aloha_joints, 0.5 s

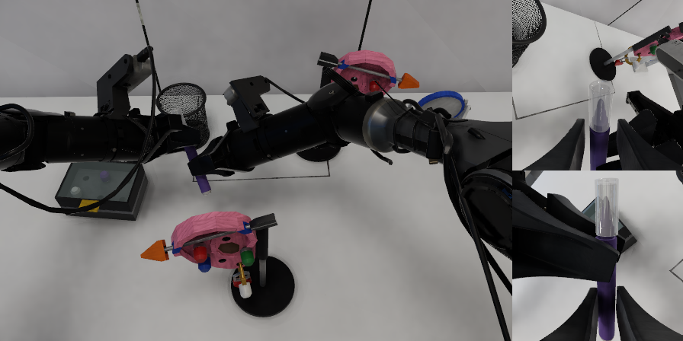R joints 29 131 -93 73 46 -64, 407 87 127, 10 83 -55, 72 -44 -54, 14. L joints -6 108 -62 -87 40 65, 434 108 154, 47 -70 -53, -27 -69 67, 26. Camera 2 0 623, 62 0 -78, -1 -100 -1
[-0.099, 1.880, -1.091, -1.514, 0.694, 1.142, 0.27, 0.509, 2.279, -1.627, 1.276, 0.805, -1.121, 0.14]

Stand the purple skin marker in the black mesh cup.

[-0.104, 1.880, -1.081, -1.532, 0.687, 1.164, 0.26, 0.509, 2.279, -1.627, 1.276, 0.805, -1.121, 0.00]
